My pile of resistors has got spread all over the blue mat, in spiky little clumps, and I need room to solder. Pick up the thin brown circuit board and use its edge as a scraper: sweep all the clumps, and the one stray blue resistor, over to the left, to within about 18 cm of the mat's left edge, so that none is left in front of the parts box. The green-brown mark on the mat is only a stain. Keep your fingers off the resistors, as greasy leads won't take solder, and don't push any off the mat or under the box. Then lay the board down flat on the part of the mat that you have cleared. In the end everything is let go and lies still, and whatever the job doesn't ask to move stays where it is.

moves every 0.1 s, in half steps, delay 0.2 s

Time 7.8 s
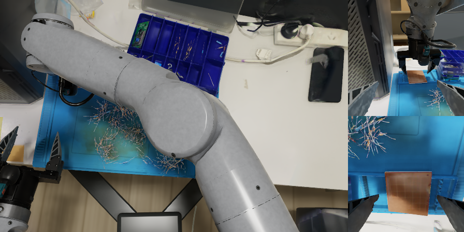C575 R454707333502598517400501506082e512619279 L438677290512525596599500488083e426639152

R498502497
R498502497
R501502497
R501502497
R499512498
R500520500
R501522502
R502518503500498500500
R502514503
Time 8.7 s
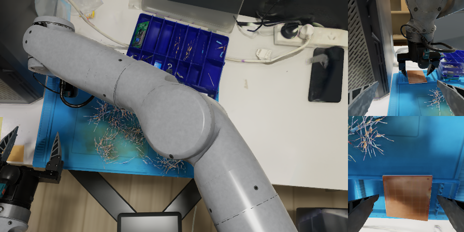C575 R453710333502599517400501506082e512620279 L438677290512525596599500488082e426639152

R502508503
R502508503
R501510504
R501510504
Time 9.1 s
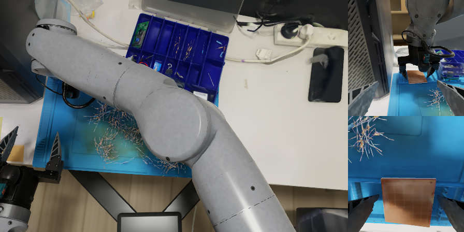C575 R453712333501599517400500505082e511622278 L438677290512525596599500488082e426639152

R499506503e502516499
R501504502e504516499
R501506497
R504504502
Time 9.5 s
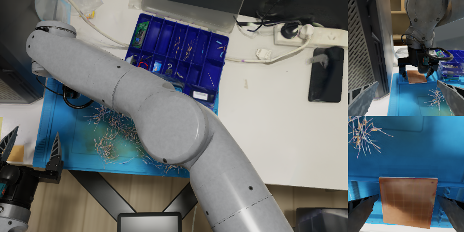C575 R453714333501598517400500504082e510624277 L438677290512525596599500488082e426639152

R504500502
R504500502
hold
hold
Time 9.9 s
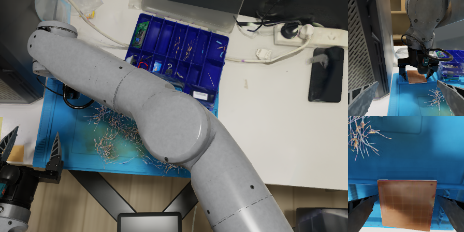C575 R453714333501599517400500505082e511625277 L438677290512525596599500488082e426639152

R503494501
R502490499
R500490500500500500460
R497494499500500500460
R497498499500500500460
R497498499501500502460
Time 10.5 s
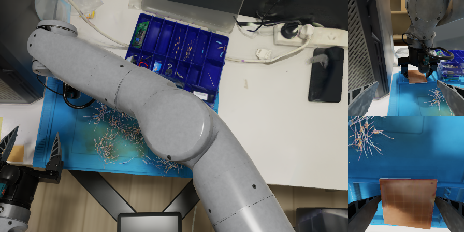C575 R454713333502599517400501505071e511624278 L438677290512525596599500488082e426639152

R498498501501500502460
R499482498
R498466494
R500466471494512509490
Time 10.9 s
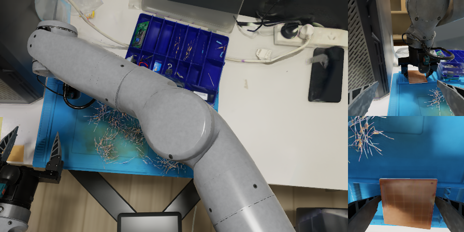C575 R454712333501599517400501505071e513623279 L438677290512525596599500488082e426639152

R500474450488524518490
R510478440486528522490
R516476441486530522490
R524474445486530522490
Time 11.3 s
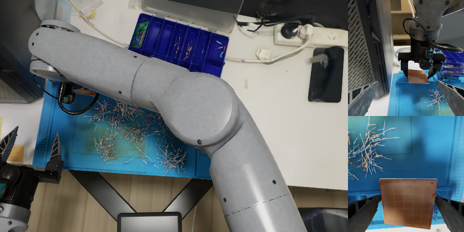C575 R453707324494599511402492519071e523619283 L438677290512525596599500488082e426639152

R527472448486528522490e601504514
R536472449487530523490e607510508
R540476449485530525490
R548478453486530522490
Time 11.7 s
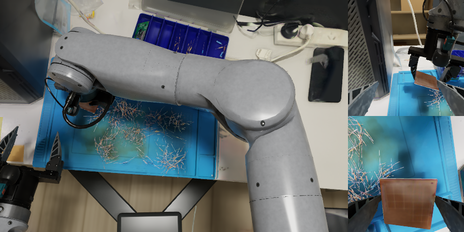C575 R457701313480598504411480541071e542619286 L438677290512525596599500488082e426639152

R551478461486530522490
R555478463484530523490
R560480467484532523490
R563484472486532522490
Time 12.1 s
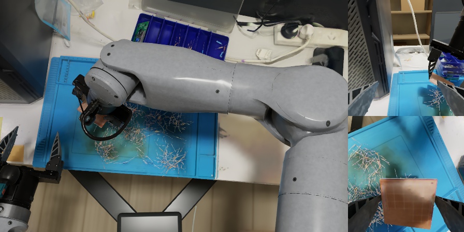C575 R466697305465594500426472561071e562622283 L438677290512525596599500488082e426639152

R567488474485530520490
R570490479485532520490
R571492483486532522490
R570496486486532522490
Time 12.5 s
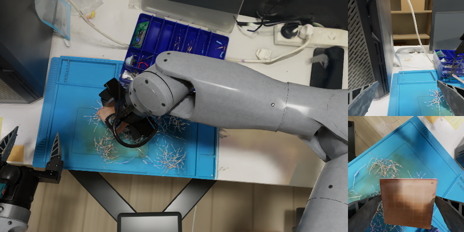C575 R478693300451587500446469578071e582625274 L438677290512525596599500488082e426639152

R571498488485532520490
R573502490485532520490
R574506491485532520490
R573510494485532520490
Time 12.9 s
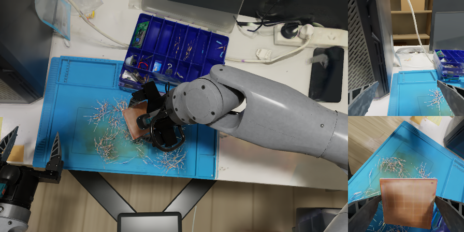C575 R490692298438578503469471590071e598627260 L438677290512525596599500488082e426639152

R572512495485532520490
R547510495491520511490
R541512496491518508490
R537508497492518513490
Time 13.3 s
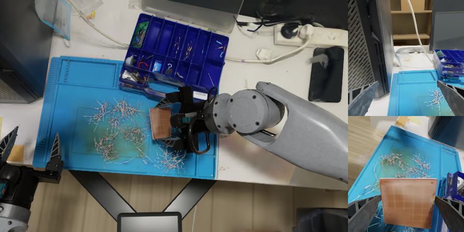C575 R503694298429570509490477597071e607626246 L438677290512525596599500488082e426639152

R544514497491518511490
R529512500494512506490
R526512502495512503490
R523510502494512506490
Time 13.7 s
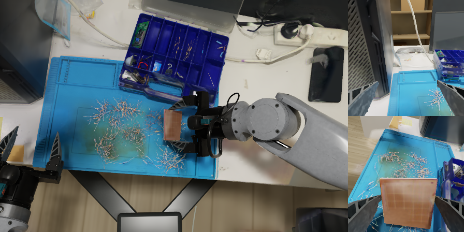C575 R508695297425565513502481598071e610625240 L438677290512525596599500488082e426640152

R526512502496510505490
R523512502495508503490
R517508500495508503490
R516508502497508502490
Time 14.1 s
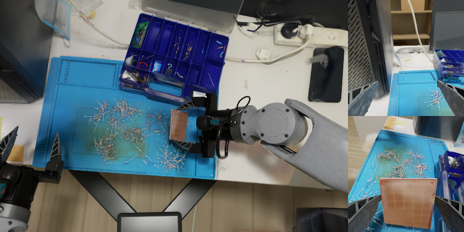C575 R512696297423562516508485598071e611624237 L438677290512525596599500488082e426640152

R516508502497506502490
R516508502497506502490
R516508502497506502490
R510506500
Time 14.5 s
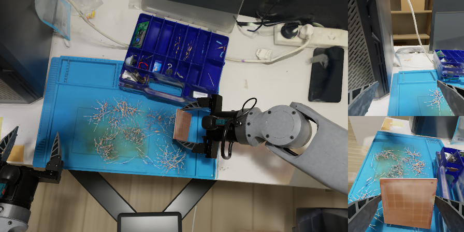C575 R514697298422560518512487598071e612624235 L438677290512525596599500488082e426640152

R507506500
R504504499
R504502499
R504502502
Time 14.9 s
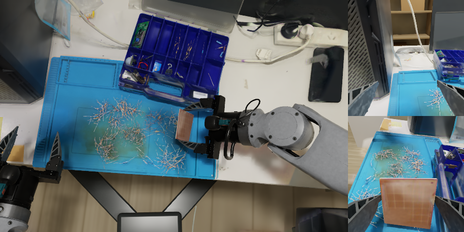C575 R515698298422560518514488598071e612624234 L438677290512525596599500488082e426640152

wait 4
R506508498504502509490
R509516496505500518490
R510526493501500512490
R501526497
R487516499
R484514501
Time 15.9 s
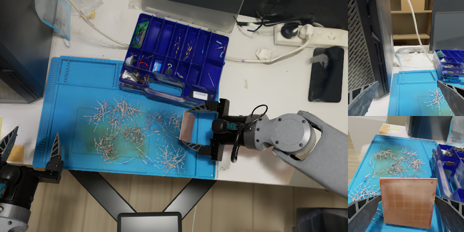C575 R516701298417553521516487598071e612625234 L438677290512525596599500488082e426640152

R472508505500496500490
R460504505500494500490
R441500509500492500490
R429498512502490499490
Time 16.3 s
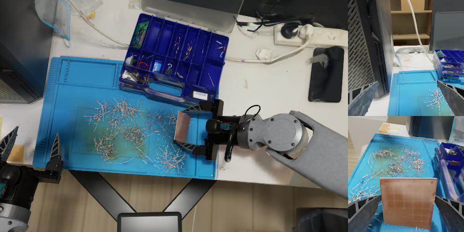C575 R512703298417552519514487598071e610628238 L438677290512525596599500488082e426640152

R431498513503490501490
R430496511501490502490
R426496512501492502490
R429496509501492502490
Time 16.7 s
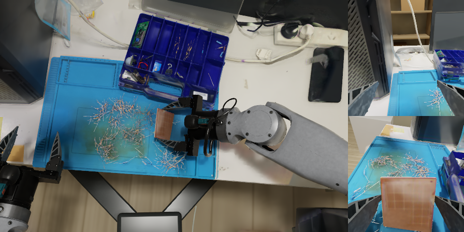C575 R499703300416553514509487599071e605633246 L438677290512525596599500488082e426640152

R428496508501490502490
R426496509503490501490
R431494505501490502490
R430494504501490502490
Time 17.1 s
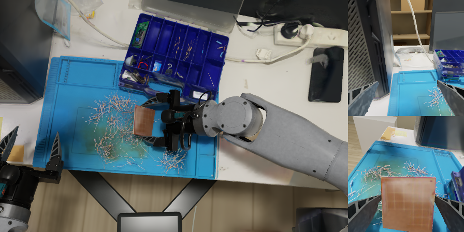C575 R486704302416553510504487599071e598638254 L438677290512525596599500488082e426640152

R425496503500490500490
R428494500500492500490
R427494499501492502490
R425494500501490502490
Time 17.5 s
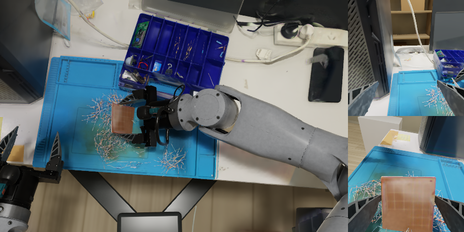C575 R473704303416553505498487599071e590642261 L438677290512525596599500488082e426640152

R430494499501490502490
R447494497501492502490
R462496497
R477476498
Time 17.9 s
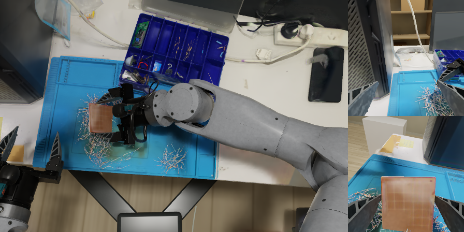C575 R461703303415552501493487599071e582644267 L438677290512525596599500488082e426640152

R487452499
R521458488
R552478477503500501490
R563498475
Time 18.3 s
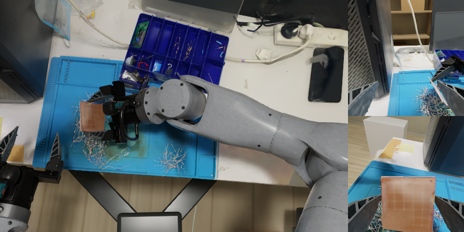C575 R459698302415552501493487599071e582643267 L438677290512525596599500488082e426640152

R561500473499502498490
R565500471e553472464
R560498471502502499490
R563498475
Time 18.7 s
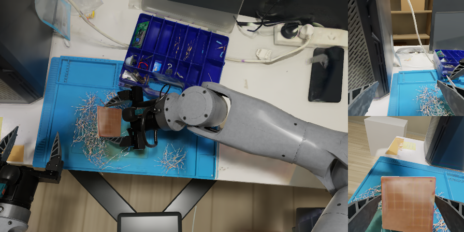C575 R472698298415553502494487599071e592639261 L438677290512525596599500488082e426640152

R566494472502502499490
R561498473
R562498470499502498490
R565498468
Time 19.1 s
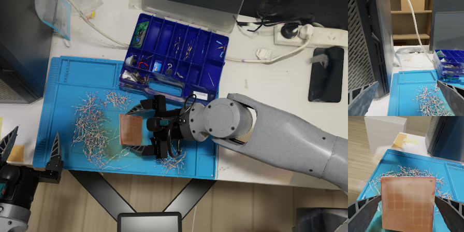C575 R485698294416554505497486599071e601634253 L438677290512525596599500488082e426640152

R560500471500502500490
R561500473
R562500470499502498490
R559500472
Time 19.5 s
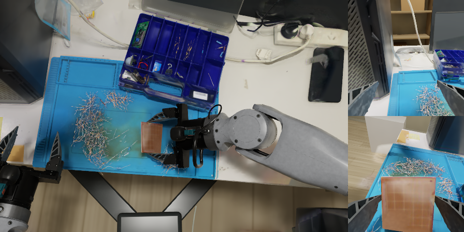C575 R497698289416554506498486599071e608629244 L438677290512525596599500488082e426640152

R533498480
R525498483
R524496482500500500490
R527498482
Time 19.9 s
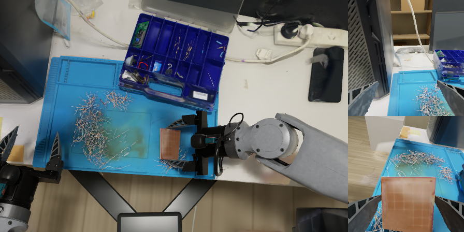C575 R506698286417555507499487599071e611624236 L438677290512525596599500488082e426640152

R520498484
R515498487
R511498488
R508498490
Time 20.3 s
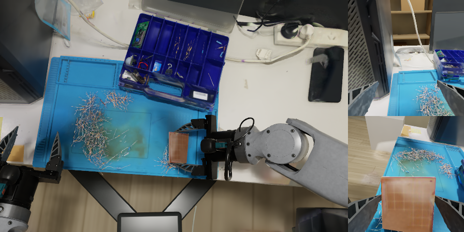C575 R511698284417556508500487599071e613622233 L438677290512525596599500488082e426640152

R507498488
R505496489500500500490
R505496489
R505496489
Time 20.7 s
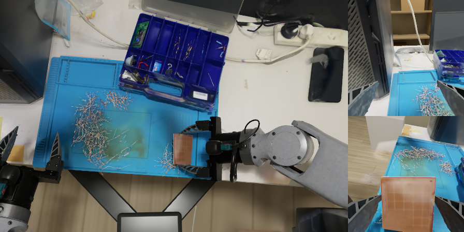C575 R514698283418556508501487599071e613621231 L438677290512525596599500488082e426640152

R502498492
R497498492
R496498493
R496496493
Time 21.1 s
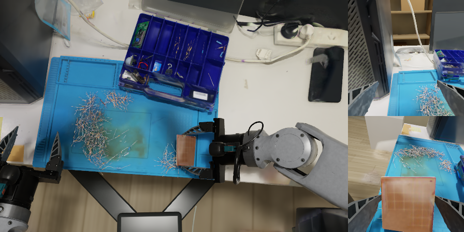C575 R515698283418556509502487599071e614620230 L438677290512525596599500488082e426640152

R496496493
R495498496
hold
hold
R499500496501508509490
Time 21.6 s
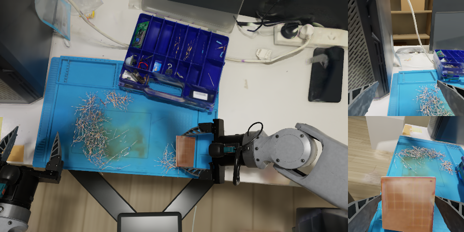C575 R514698282418556508501487599071e614620229 L438677290512525596599500488082e426640152

R500502493501516516490
R505508487500522517490
R505508487500522517490
R504508485500520517490
R505510487501520516490
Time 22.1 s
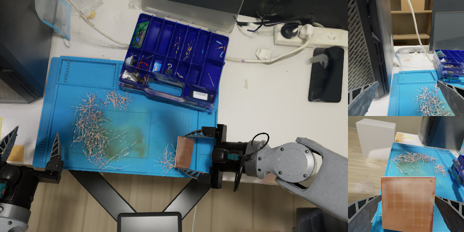C575 R514698281413545520515486598071e614620227 L438677290512525596599500488082e426640152

R503516491500512510490
R501524494
R497522507
R493518507
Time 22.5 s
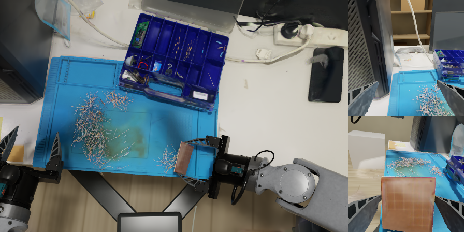C575 R514700279411537528525487596071e614621226 L438677290512525596599500488082e426640152

R479512512
R467508515501504497490
R450502522
R432498522
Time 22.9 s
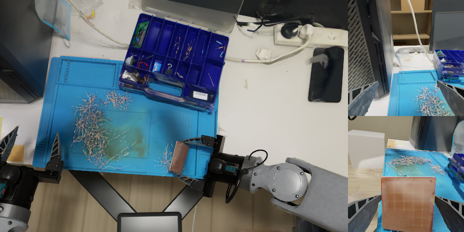C575 R510703281412538529526487596071e613625230 L438677290512525596599500488082e426640152

R437498521501502502490
R434496520
R429496524498502501490
R434496520
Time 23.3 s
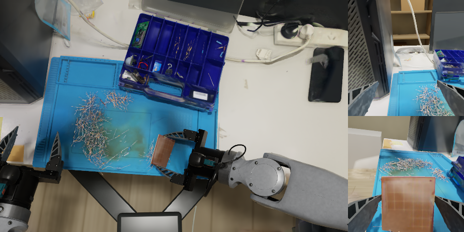C575 R499703285413539531528486595071e610631236 L438677290512525596599500488082e426640152

R435496522501502502490
R434500528
R440500526503502501490
R440500526503504501490
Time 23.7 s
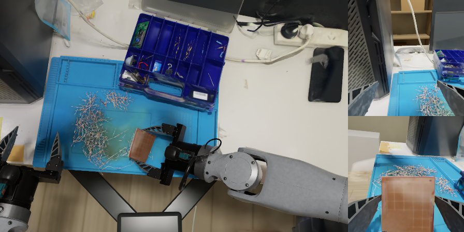C575 R485702288413538531529488595071e604638244 L438677290512525596599500488082e426640152

R435502529
R439500524
R437500525500502500490
R435500529500504500490
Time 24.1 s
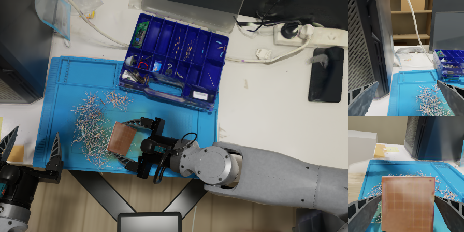C575 R473702292413538533530487595071e597644251 L438677290512525596599500488082e426640152

R439496527
R456498520502502499490
R467500520
R483482514
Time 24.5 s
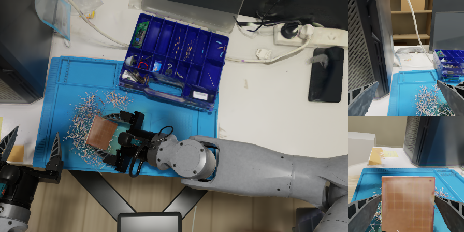C575 R462702296414538534531487594071e590649256 L438677290512525596599500488082e426640152

R493462512
R519470485500508500490
R540490463499514498490
R547508451498514497490
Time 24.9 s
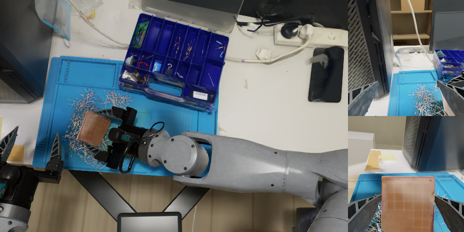C575 R461697296415538536534486593071e589649256 L438677290512525596599500488082e426640152

R547508449498514497490
R551508446497516495490e534486465
R546510447495514496490e529486468
R546508450498512497490
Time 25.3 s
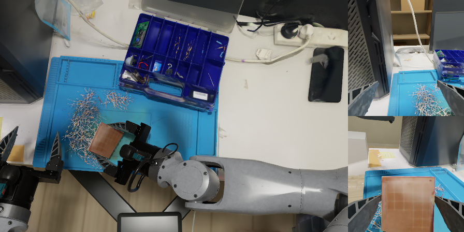C575 R470698287420540545544486589071e595648249 L438677290512525596599500488082e426640152

R549508448498514497490
R547510449495514496490
R524514472496506498490
R506518494
